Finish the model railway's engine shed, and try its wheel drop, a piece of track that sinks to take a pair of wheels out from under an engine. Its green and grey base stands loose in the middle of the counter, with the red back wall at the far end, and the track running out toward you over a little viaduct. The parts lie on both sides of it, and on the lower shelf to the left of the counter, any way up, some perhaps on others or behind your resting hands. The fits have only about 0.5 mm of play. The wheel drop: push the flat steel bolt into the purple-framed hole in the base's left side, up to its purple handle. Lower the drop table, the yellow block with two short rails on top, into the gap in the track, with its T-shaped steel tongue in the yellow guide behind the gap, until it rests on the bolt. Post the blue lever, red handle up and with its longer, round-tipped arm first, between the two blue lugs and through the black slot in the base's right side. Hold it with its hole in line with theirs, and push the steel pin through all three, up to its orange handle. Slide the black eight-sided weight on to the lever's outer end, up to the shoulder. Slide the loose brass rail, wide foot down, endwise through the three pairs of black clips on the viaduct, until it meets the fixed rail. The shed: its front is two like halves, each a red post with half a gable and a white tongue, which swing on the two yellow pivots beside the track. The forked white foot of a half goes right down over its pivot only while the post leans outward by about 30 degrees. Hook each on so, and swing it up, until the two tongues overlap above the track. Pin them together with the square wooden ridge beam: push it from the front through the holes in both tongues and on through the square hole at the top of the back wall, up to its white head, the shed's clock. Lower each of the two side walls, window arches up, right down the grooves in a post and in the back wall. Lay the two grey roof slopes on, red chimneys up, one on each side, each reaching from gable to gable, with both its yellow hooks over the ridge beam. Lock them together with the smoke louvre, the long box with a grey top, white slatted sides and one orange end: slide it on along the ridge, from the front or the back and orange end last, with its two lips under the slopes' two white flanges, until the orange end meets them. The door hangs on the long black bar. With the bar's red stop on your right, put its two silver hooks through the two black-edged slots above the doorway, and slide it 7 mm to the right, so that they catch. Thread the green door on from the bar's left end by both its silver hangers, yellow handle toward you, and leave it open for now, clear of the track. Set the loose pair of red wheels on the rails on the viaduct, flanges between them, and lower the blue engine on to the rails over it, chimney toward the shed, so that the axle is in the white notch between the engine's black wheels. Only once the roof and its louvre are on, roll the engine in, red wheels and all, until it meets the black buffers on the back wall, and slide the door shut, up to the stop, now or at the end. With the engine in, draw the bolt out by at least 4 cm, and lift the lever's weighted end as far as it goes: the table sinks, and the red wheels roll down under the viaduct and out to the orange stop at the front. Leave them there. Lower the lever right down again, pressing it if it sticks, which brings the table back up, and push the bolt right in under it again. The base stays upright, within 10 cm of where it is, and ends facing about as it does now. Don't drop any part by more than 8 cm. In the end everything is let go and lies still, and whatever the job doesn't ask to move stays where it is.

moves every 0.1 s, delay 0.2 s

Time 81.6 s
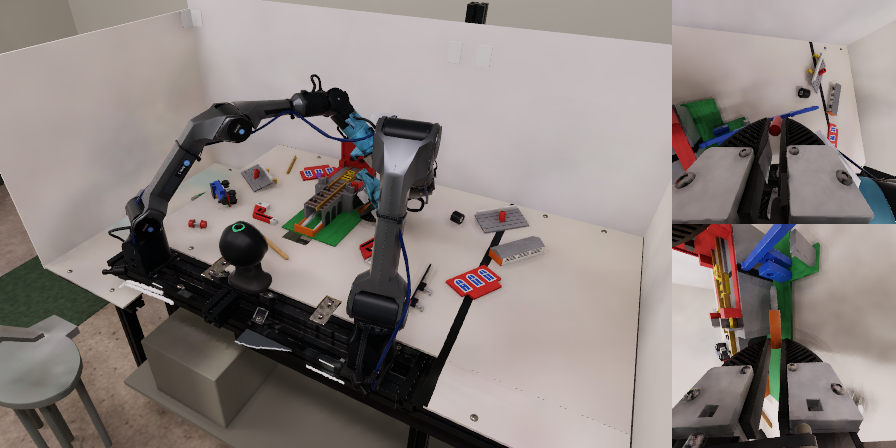C535 R515667503454568557561571465013 L540649515567574489553443437012

L495501504
L494501504
L493502505
L492502507
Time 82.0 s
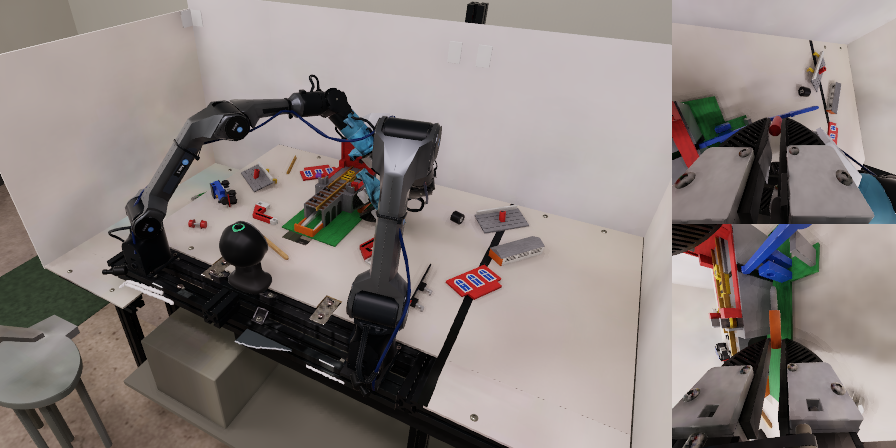C535 R515667503454568557561571465013 L539649515567573489552443437012

L493503507
L494503507
L494503507
L494503507
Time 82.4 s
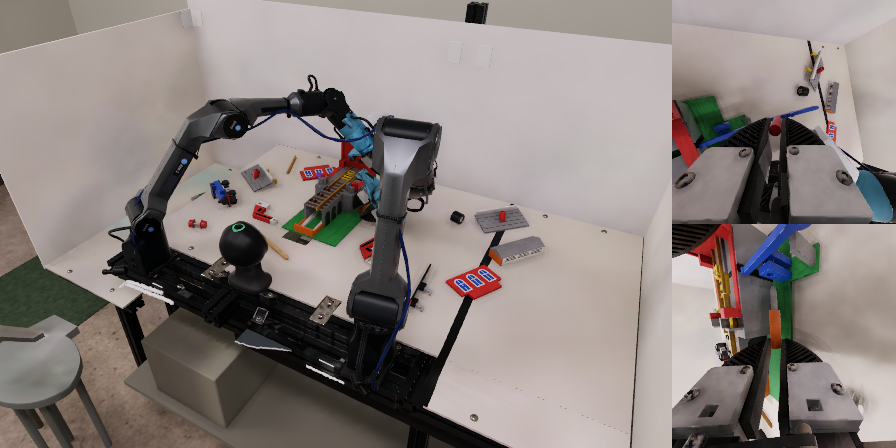C535 R515667503454568557561571465013 L538649515568572488551442437012

L494504507
L494504507
L494503507
L494503506
L495503506
L495503506
L496503505
L496503505
L497503504
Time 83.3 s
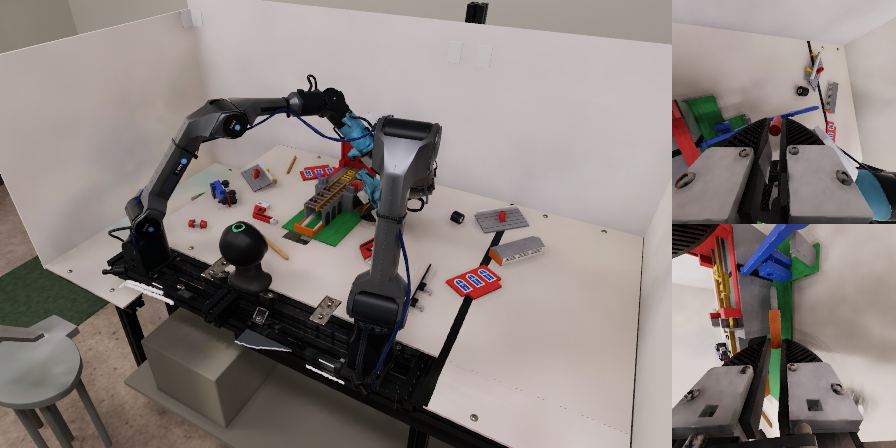C535 R515667503454568557561571465013 L538649515568572488551441437012

L497502504
L497502504
L497502504
L497502504
L497502504
L497502504
L497503504
L497503504
L497502504
L500503501
L502503499500501502490
L504503497
L505503497
L507502495
L509502494
L511502492
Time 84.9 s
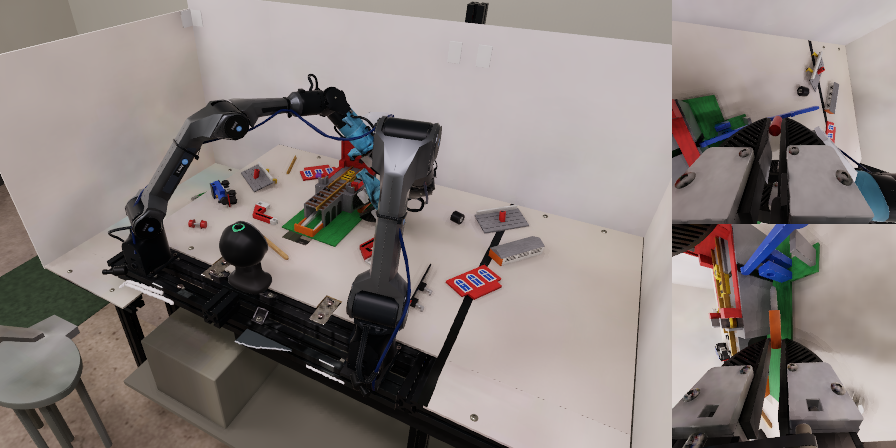C535 R515667503454568557561571465013 L538649515567573487552441438012

L510502492
L509501492
L509501492
L509501492
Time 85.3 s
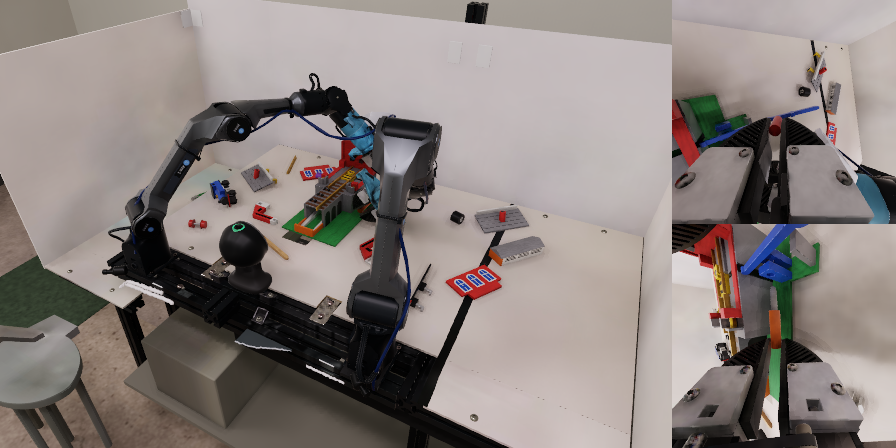C535 R515667503454568557561571465013 L539649515566574488554442439012

L509501492
L509501492
L508501491
L507500491
L507497491
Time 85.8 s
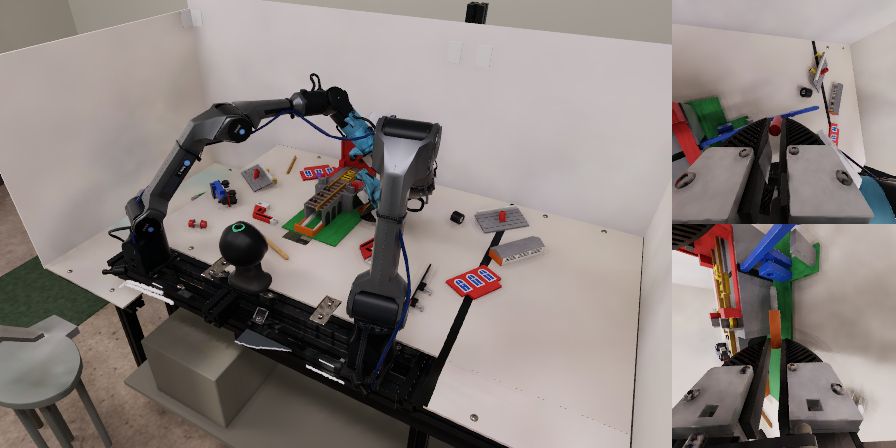C535 R515667503454568557561571465013 L539650516565575489554444437012

L506496492
L505496493
L504497494
L503498496
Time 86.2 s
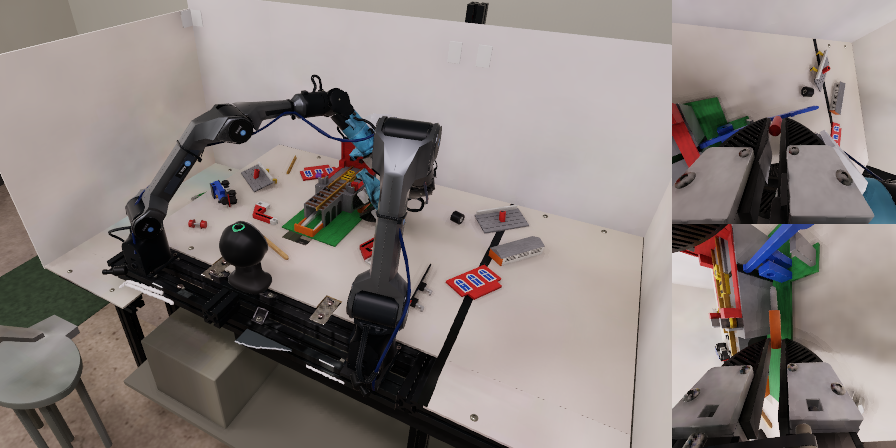C535 R515667503454568557561571465013 L539651516565575489553444436012

L502498498
hold
hold
hold
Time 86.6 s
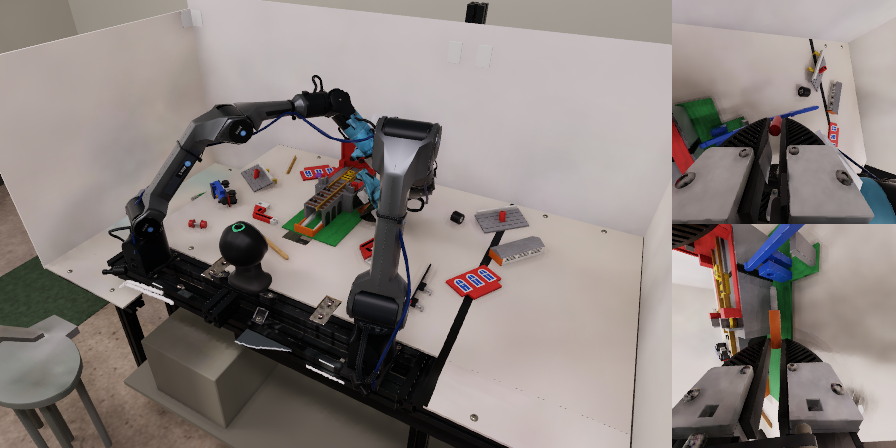C535 R515667503454568557561571465013 L540650515566574488552444436012

hold
L498501502
L497500505
L497500505
L497501504
L497502503
L496502503
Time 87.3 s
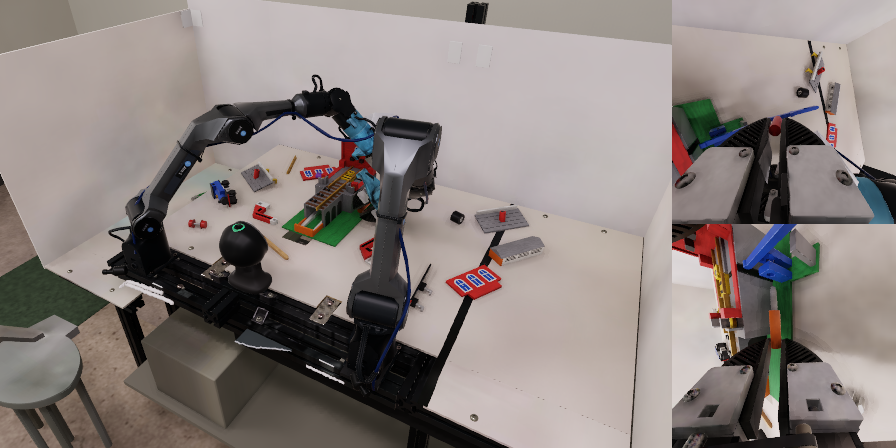C535 R515667503454568557561571465013 L541649515567574488552443436012

L496502503
L496502503
L497502502
L497502501
L498502499
hold
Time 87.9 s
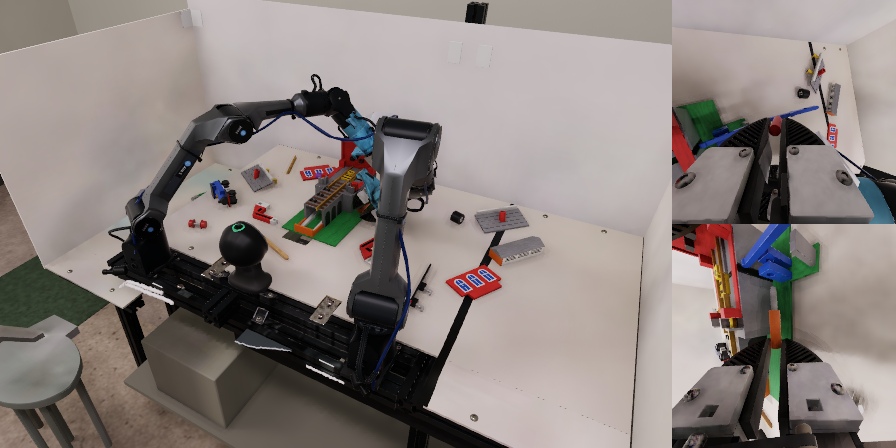C535 R515667503454568557561571465013 L540649516567573489552443437012

hold
hold
hold
hold
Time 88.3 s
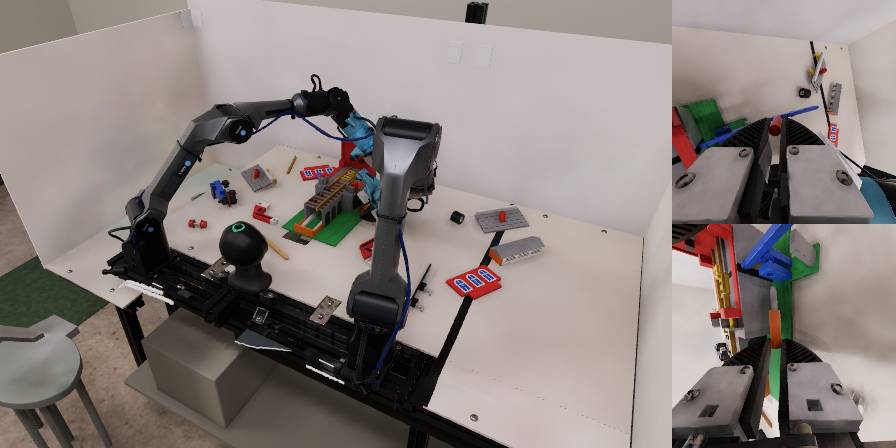C535 R515667503454568557561571465013 L540650516566574488552443437012

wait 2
L501499498
L501499496
L501499496
L501499496
L502496497
L502496498
L502496498
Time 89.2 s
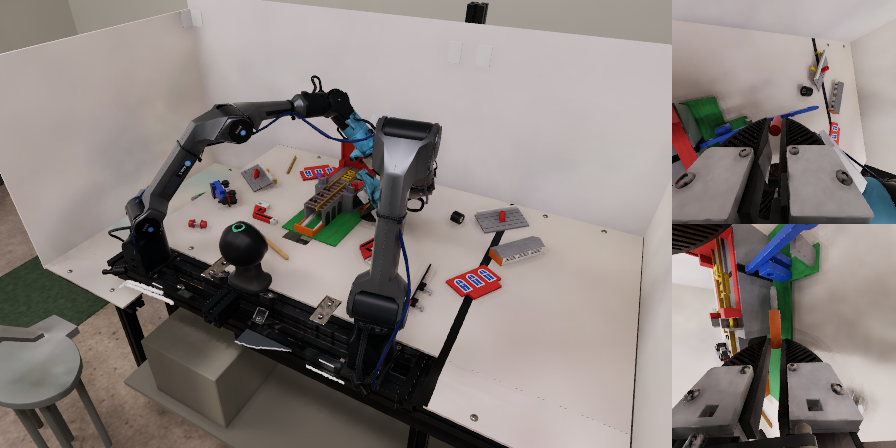C535 R515667503454568557561571465013 L539651515566575488553443437012

L502496498
L502496498
L502496499
L502497501
L501497502
L501498502
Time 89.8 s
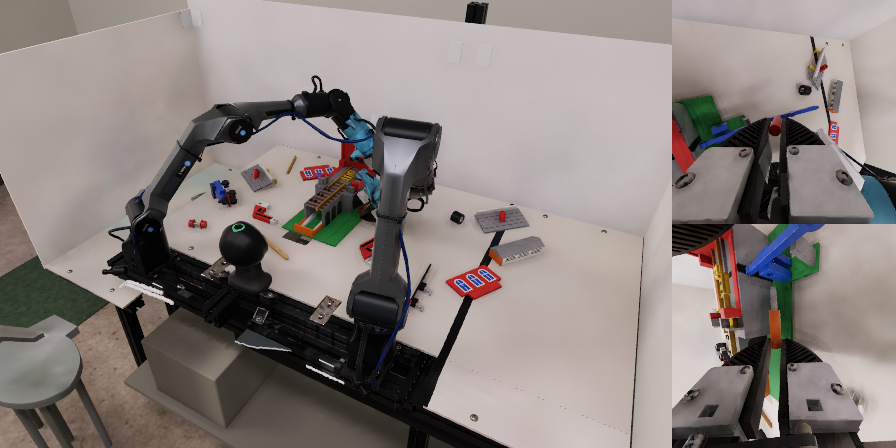C535 R515667503454568557561571465013 L540650514565575487552443437012

L501498502
L501498502
hold
hold
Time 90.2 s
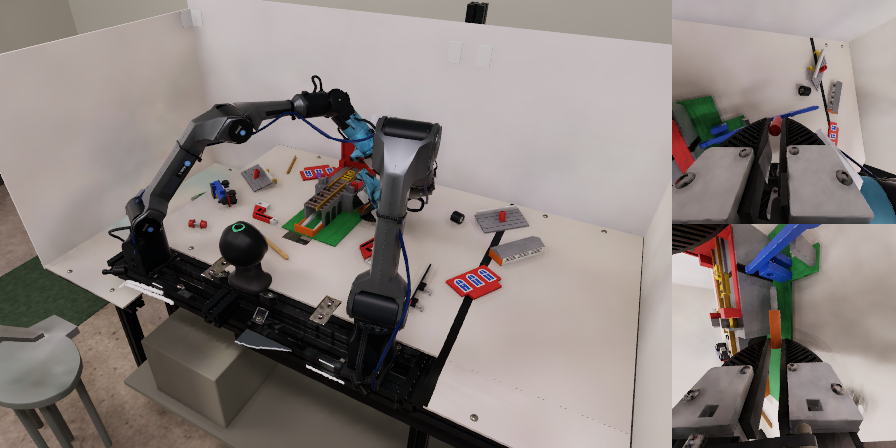C535 R515667503454568557561571465013 L540650514566574488553443437012

hold
hold
hold
hold
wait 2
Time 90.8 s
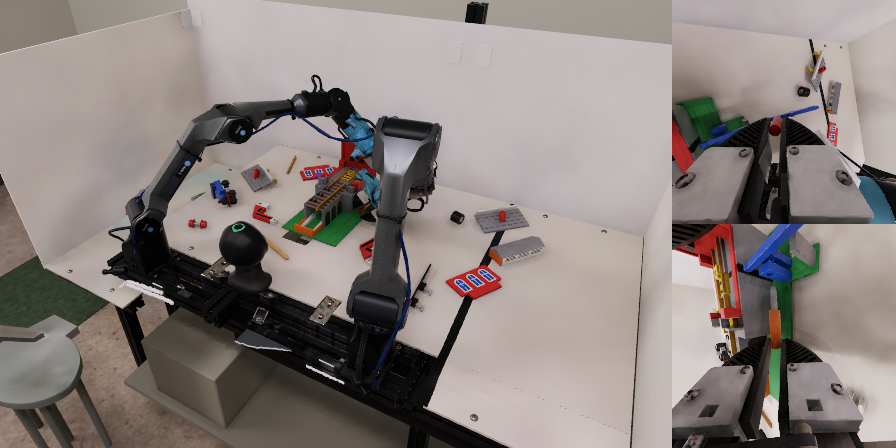C535 R515667503454568557561571465013 L540650515566574488552443437012

L498501503
L496500506
L496500506
L497501504
L497500503
L497500501
L498500500
L497500499
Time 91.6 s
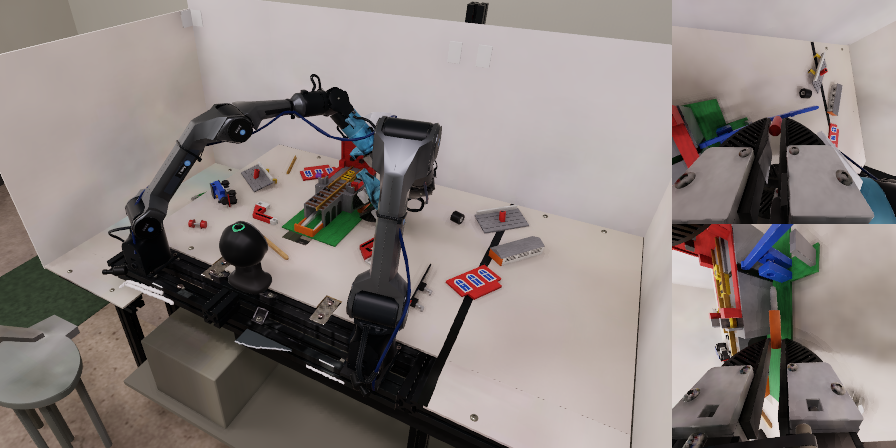C535 R515667503454568557561571465013 L539650516566574489553443437012

L497500499
L497500498
L497501498
L497503499
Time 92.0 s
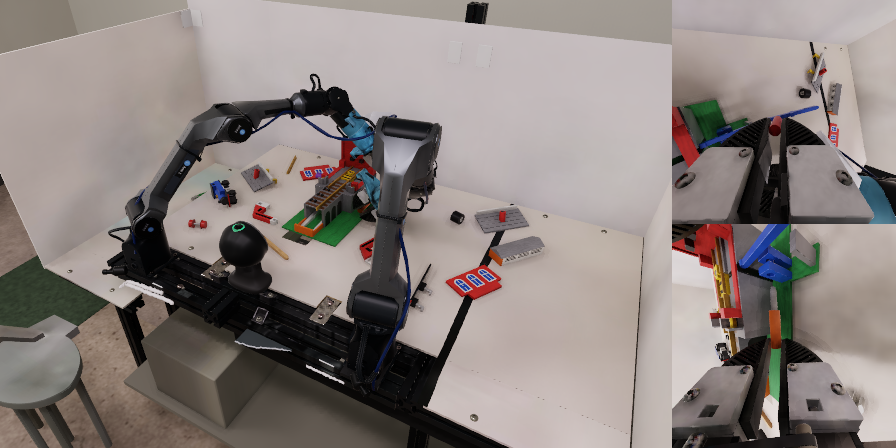C535 R515667503454568557561571465013 L539649516567574489552443436012

L498504500
L498504500
L498503501
L498503501
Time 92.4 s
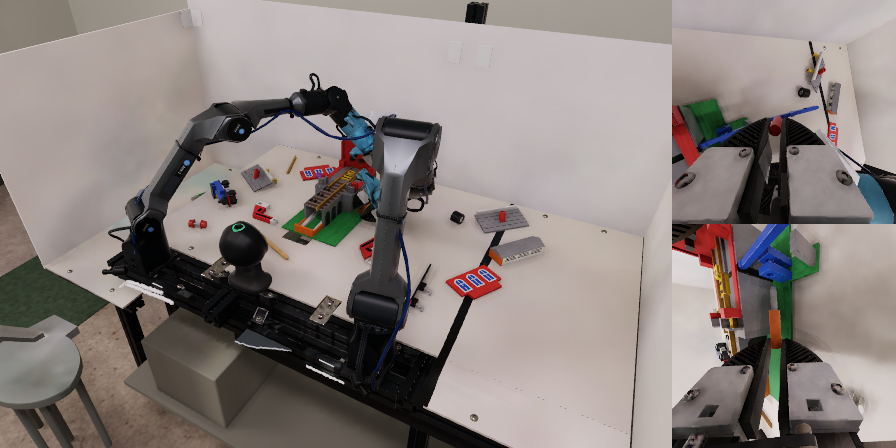C535 R515667503454568557561571465013 L539649516567574488552443436012

L499503501
L499503502
L498503502
L498502502
L498502502
L498502502
L498502501
L498502501
L498502501
L497502501
L497502501
L498501501
L499497500
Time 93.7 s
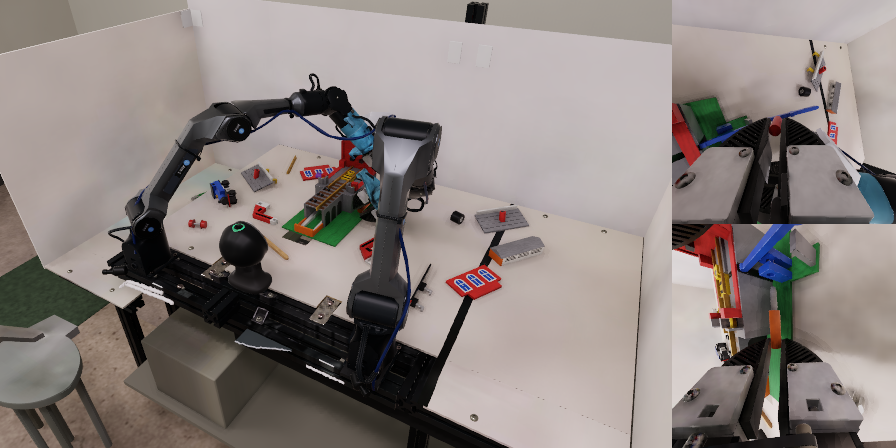C535 R515667503454568557561571465013 L538650516566574488552443437012

L499495500
L499496501
L499497502501499498490
L500498501
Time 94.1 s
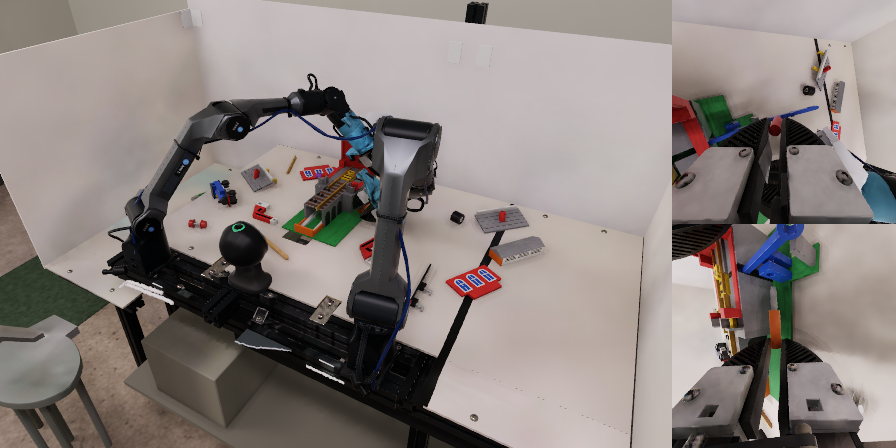C535 R515667503454568557561571465013 L537650517565575488553443437012

L502497500
L504496499
L505495499
L505495499
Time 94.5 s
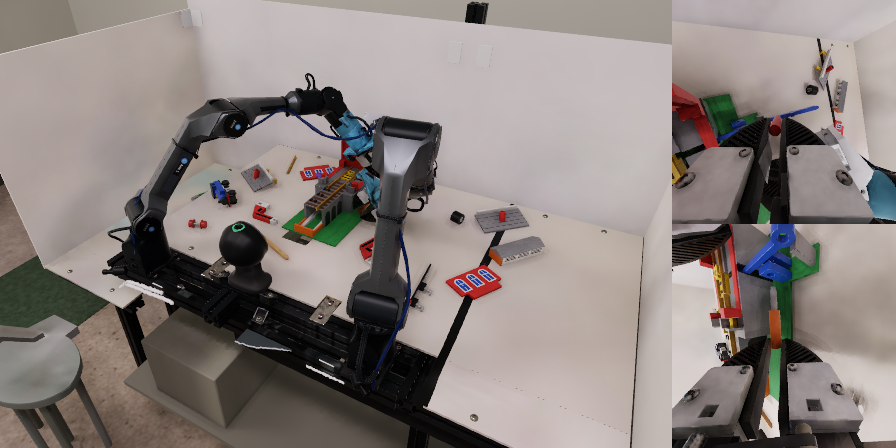C535 R515667503454568557561571465013 L535651518565575489554444437012

L504496499
L504497499
L503498499
L502498499
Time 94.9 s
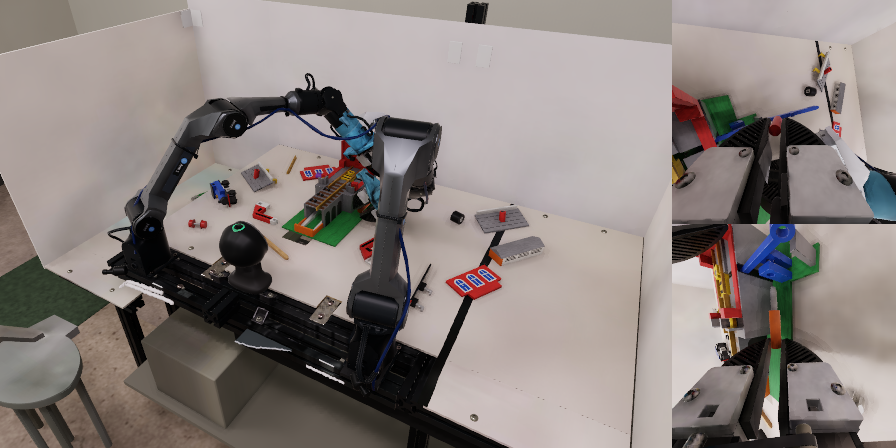C535 R515667503454568557561571465013 L535650518566574489553443437012

L502499499
hold
hold
hold
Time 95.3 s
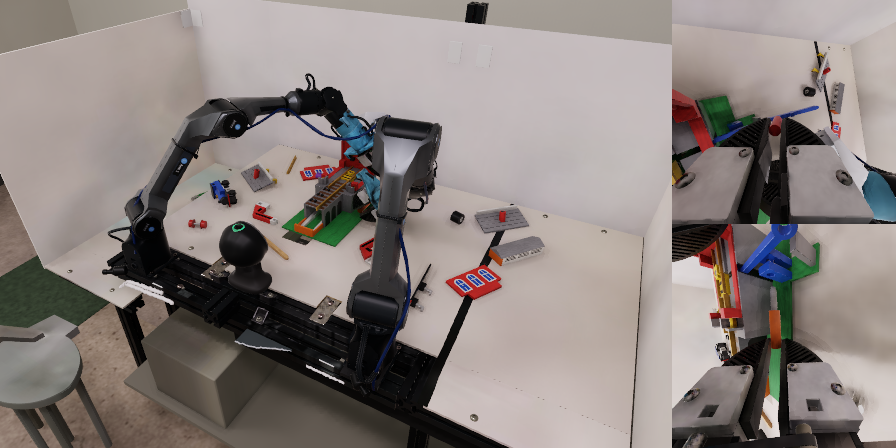C535 R515667503454568557561571465013 L536650518566574489553443437012

hold
L498500502
L495501503
L493501505
L491502506
L490503506
L489504506
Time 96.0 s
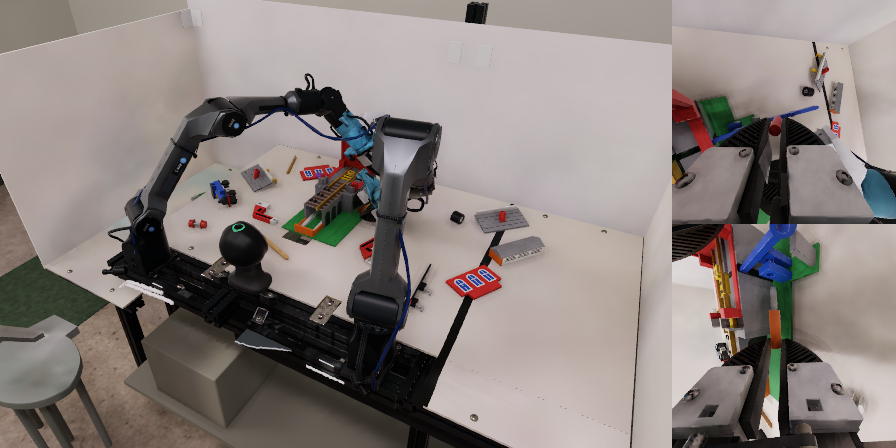C535 R515667503454568557561571465013 L536649518567573489552443436012

L492504505
L495503503
L496503502
L497503502
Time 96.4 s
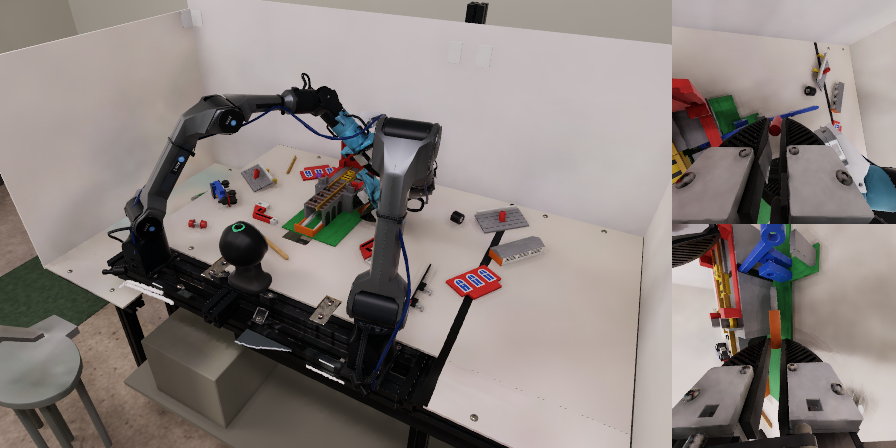C535 R515667503454568557561571465013 L534650519567573489552443436012

L497503502
L497503502
L497503502
L497502502
L497503501
L498502501
L498502500
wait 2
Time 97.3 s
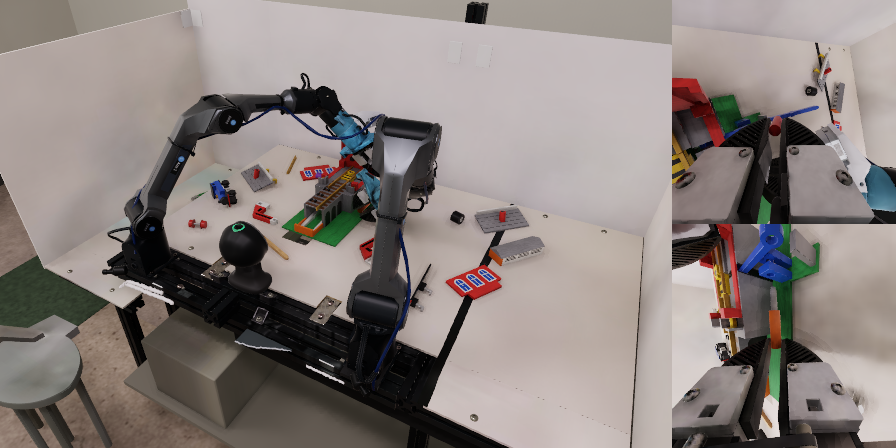C535 R515667503454568557561571465013 L533650520567573489552443437012

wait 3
L498501500501501501490
L496503502501501502490
L494504504501500503490
L493504505501500503490
L494504505
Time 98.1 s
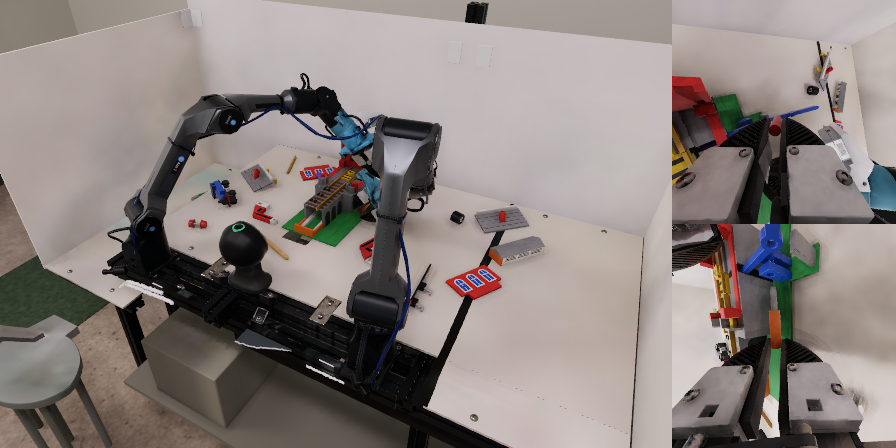C535 R515667503454568557561571465013 L532650520567574489553443437012

L495503504501500502490
L497503502
L498502500
L497502500
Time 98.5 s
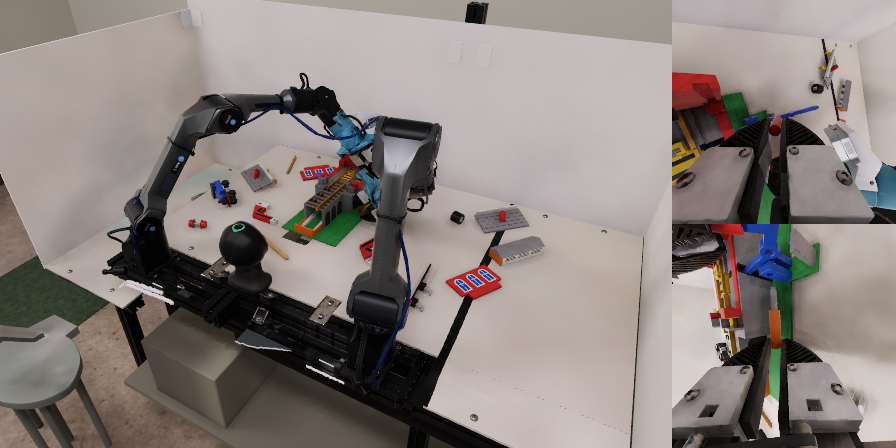C535 R515667503454568557561571465013 L530652521564576489554445436012

L497502499501500501490
L498503501
L499503503501499501490
L499503503
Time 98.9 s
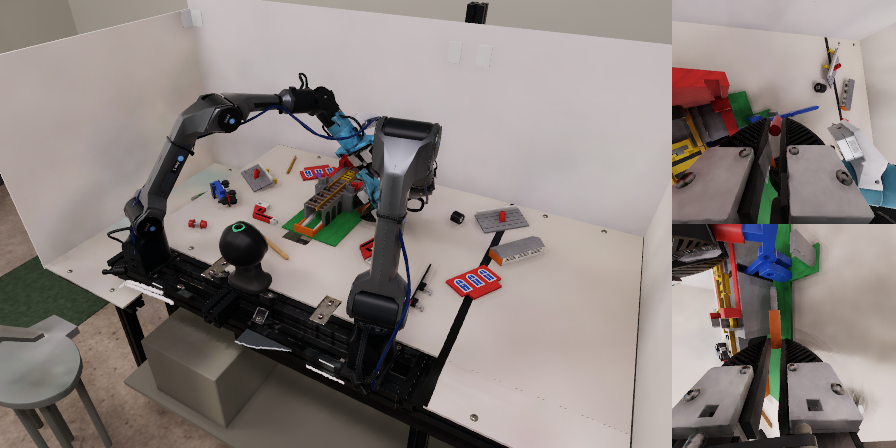C535 R515667503454568557561571465013 L529652522564576490554446435012

L499503503
L500503502500499501490
L500503500501500501490
L500502499
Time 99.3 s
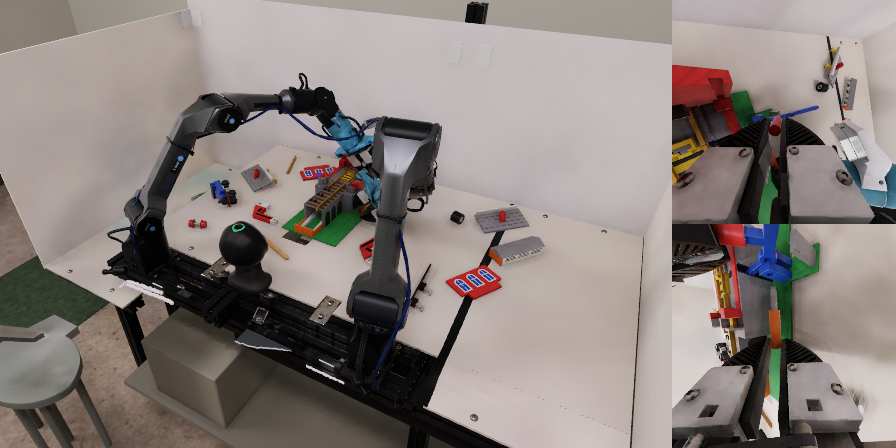C535 R515667503454568557561571465013 L529653522563577490555447435012

hold
hold
hold
hold
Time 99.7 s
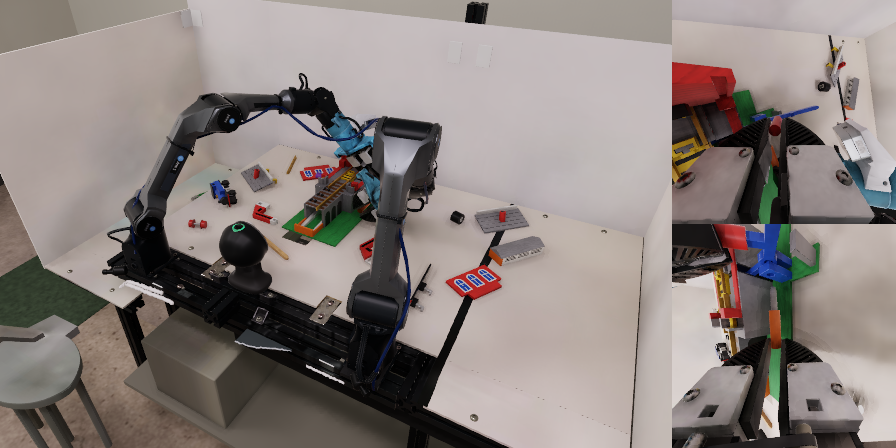C535 R515667503454568557561571465013 L528654522562578491555448435012

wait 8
L499501501
L498502501500500502490
L496503503
L495503504501499502490
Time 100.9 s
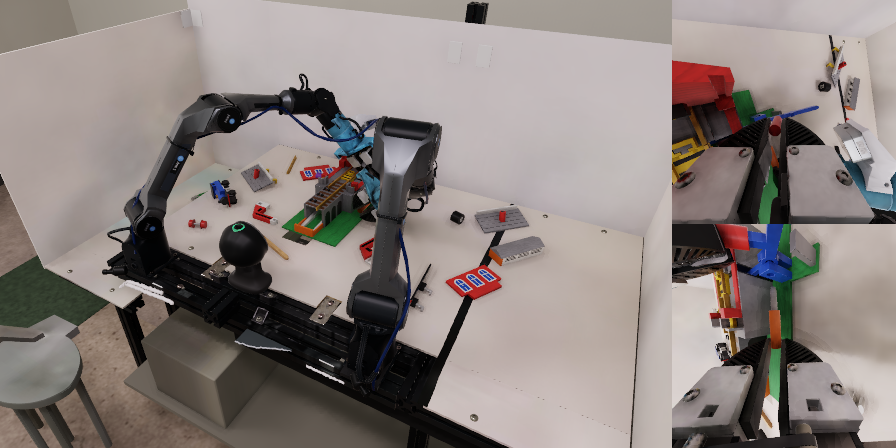C535 R515667503454568557561571465013 L528654522562578491555448435012

L496504504
L496505504501500502490
L497503503
L497502503
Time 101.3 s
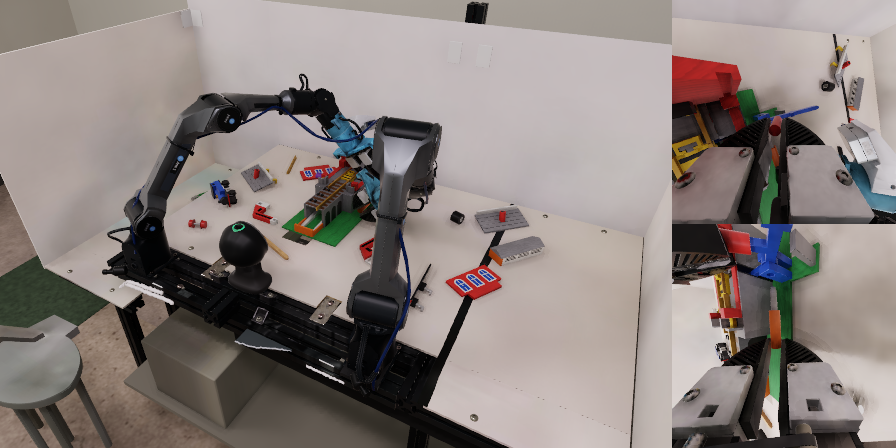C535 R515667503454568557561571465013 L528655523561579492557450435012

L498502502
L498502502
L498502502
L498501502
L498501502
L499501502
L499501502
hold
L501500499
L502499497
L502499497
L502499499
L502499498
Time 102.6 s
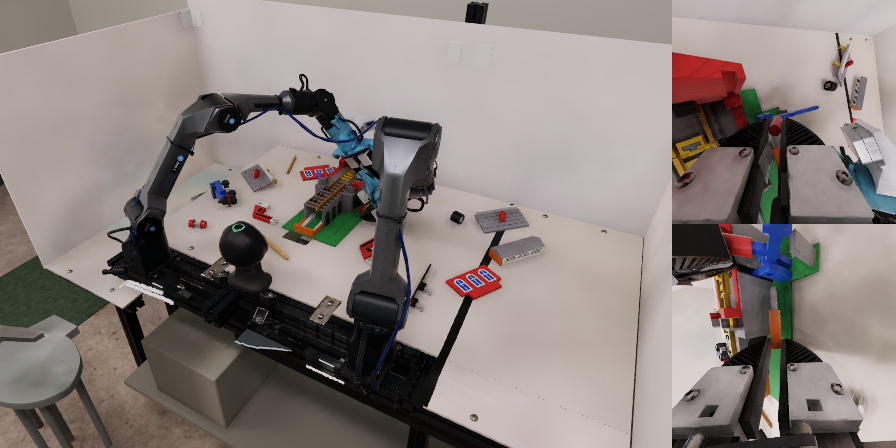C535 R515667503454568557561571465013 L527655523560579493557451434012

L502499498
L502499498
L502499498
L502499498
L502499499
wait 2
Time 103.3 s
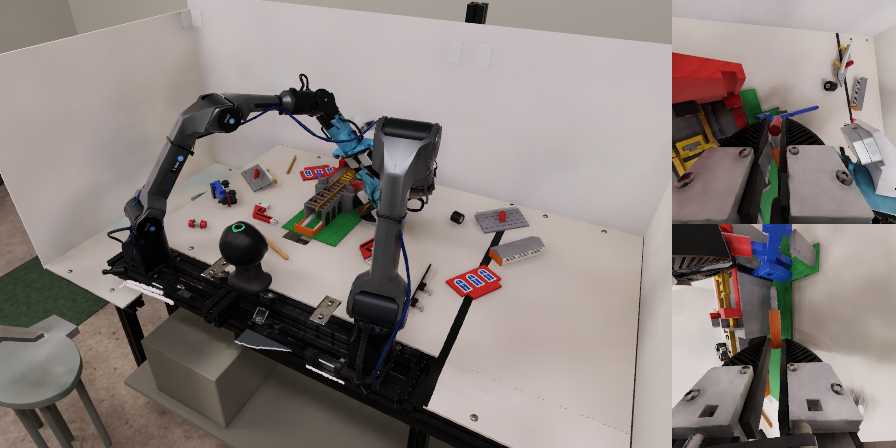C535 R515667503454568557561571465013 L527655523560580493557451434012

hold
hold
hold
hold
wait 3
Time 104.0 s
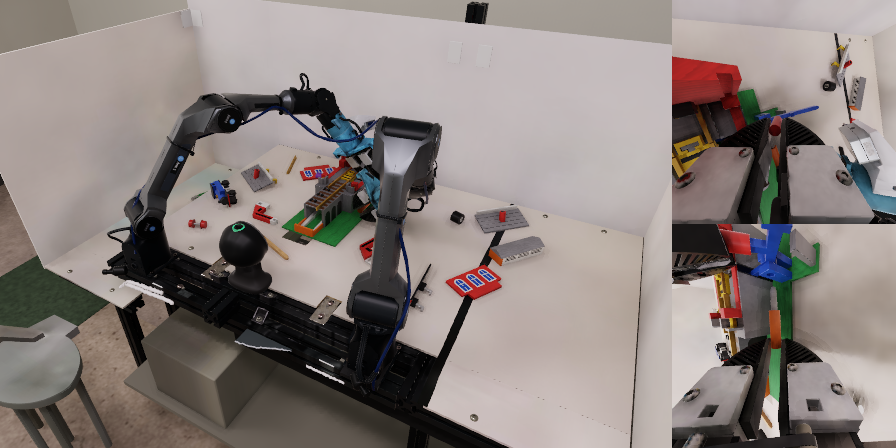C535 R515667503454568557561571465013 L528655523560579493557451434012

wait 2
R500499503501501500490
R501499506501502499490
R502499508502503499490
R502499507
R501499505
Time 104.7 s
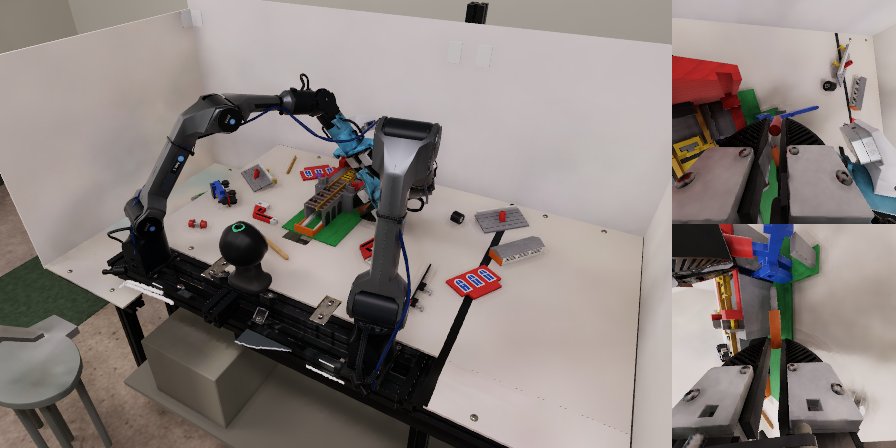C535 R515667503454567558560572464013 L528655523560580493557451434012

R500500503
R500500502
R500501502
hold
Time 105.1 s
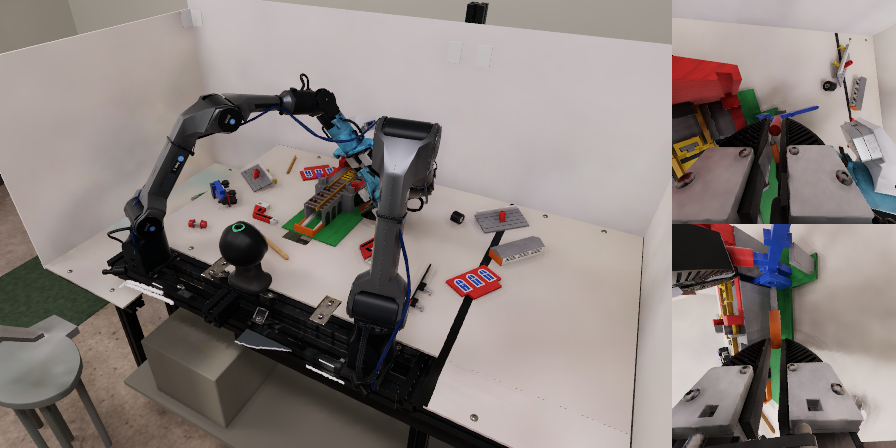C535 R516666505456567560559572463013 L528655523560580493557451434012

hold
hold
hold
hold
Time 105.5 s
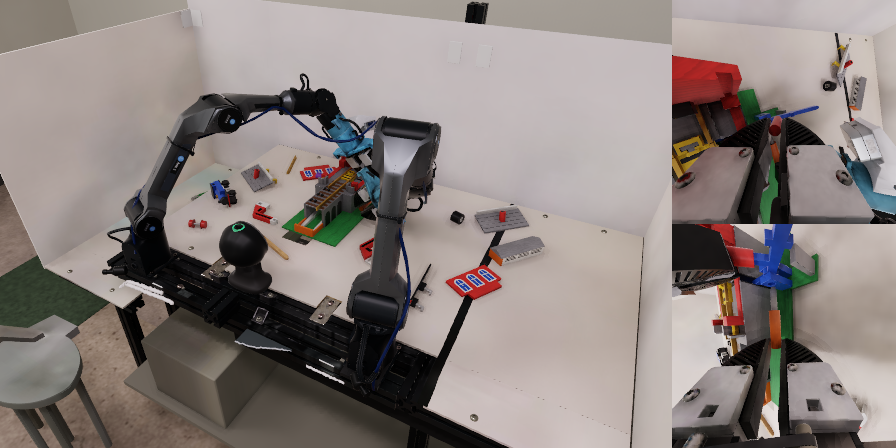C535 R516667505456567560560571464013 L528655523560580493557451434012

R501499501
R503499503
R503499503
R503500503
R503500502
R503500502
hold
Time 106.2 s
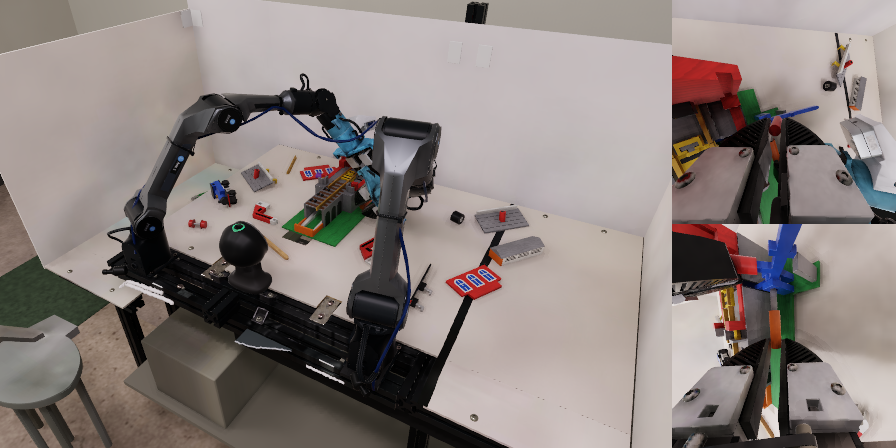C535 R516666507457567560560572464013 L528655523560580493557451434012

hold
hold
hold
R501499500
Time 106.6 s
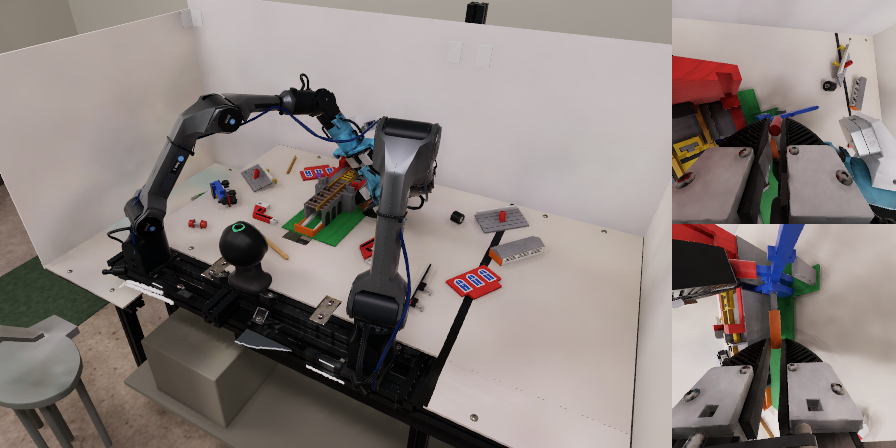C535 R517667507457567560560571464013 L528655523560580493557451434012

R501499501
R501500502
R502500503
R502500503
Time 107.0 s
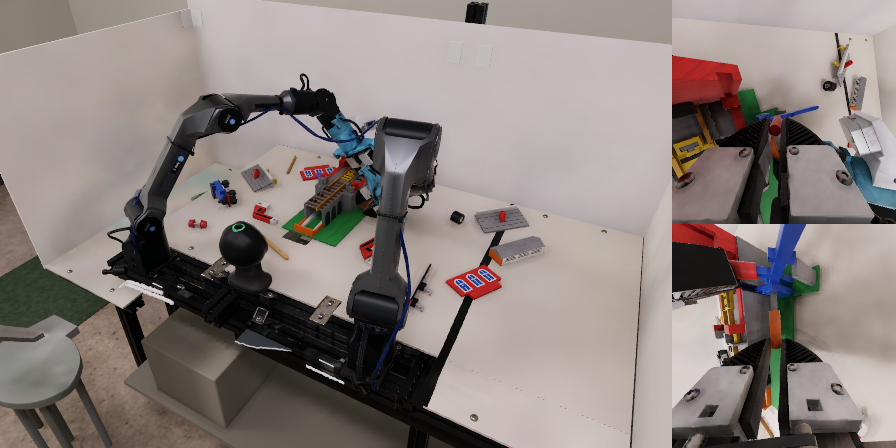C535 R517666507456567560560571464013 L528655523560580493557451434012

R502499503
R502500503
R502500503
R502500503
